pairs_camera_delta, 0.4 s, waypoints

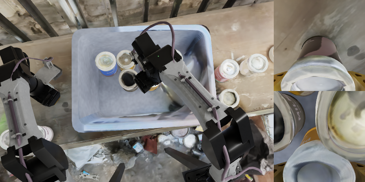R 54 -45 822, -4 14 99, 80 -59 12, 67. L -331 5 830, 0 20 98, 84 53 -11, 66. Camera 885, 0 -19 -98

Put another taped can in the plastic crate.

R: position x=+3 y=+4 z=+7 rotation rx=-0.4 ry=+0.2 rz=-0.1 grip=+15 | L: position x=+12 y=-18 z=-67 rotation rx=+2.7 ry=-1.3 rz=+0.5 grip=-6
